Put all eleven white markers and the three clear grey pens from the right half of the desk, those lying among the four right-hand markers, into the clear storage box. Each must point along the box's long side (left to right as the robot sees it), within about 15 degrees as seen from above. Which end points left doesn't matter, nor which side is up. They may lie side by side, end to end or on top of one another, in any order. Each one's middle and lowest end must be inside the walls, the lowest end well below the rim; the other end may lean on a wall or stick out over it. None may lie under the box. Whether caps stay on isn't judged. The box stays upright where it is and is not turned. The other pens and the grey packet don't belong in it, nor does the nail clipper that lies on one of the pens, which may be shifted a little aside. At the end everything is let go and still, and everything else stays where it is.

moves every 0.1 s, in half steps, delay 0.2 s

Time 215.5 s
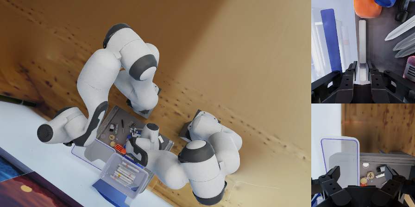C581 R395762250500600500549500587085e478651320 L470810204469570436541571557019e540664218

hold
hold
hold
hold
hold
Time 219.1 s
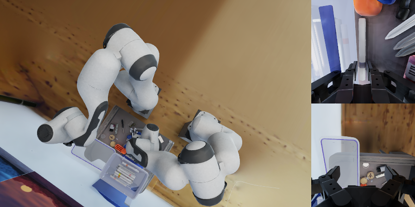C581 R395762250500600500549500587085e478651320 L470810204470570436540571559019e540664217

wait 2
L499502502500502500495
L499502502500500500495
L500502500500500500495
L498504499
hold
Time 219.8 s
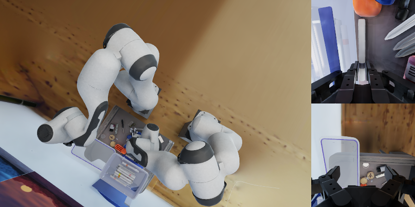C581 R395762250500600500549500587085e478651320 L469811204469570436541571558014e539664217

hold
hold
hold
hold
hold
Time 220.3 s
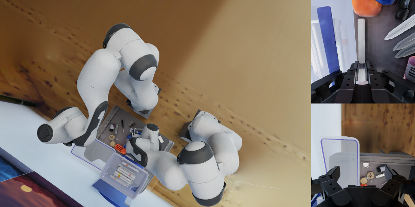C581 R395762250500600500549500587085e478651320 L469811204469570436540571558014e539665217

hold
L500500500500500500486
L500500500500500500486
L502500501500500500487
L502500501500500500488
L502500501500500500488
L502500501500500500488
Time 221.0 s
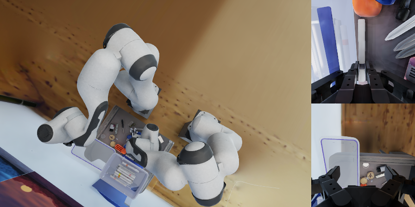C581 R395762250500600500549500587085e478651320 L469811204469570436541571558011e540663219

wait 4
L507494501
L514486502
L529472509
L545458515
L553426525506500500490
L556394525508498497490
L545358513511496494490
L533334499511498491490
L525362487
L521388482496502499490
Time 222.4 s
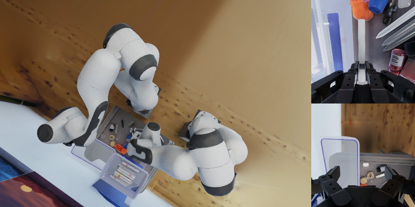C581 R395762250500600500549500587085e478651320 L473800212474580446543560568011e549656234

L530424487496500499490
L532460494
L525476495
L521486497
L516488500
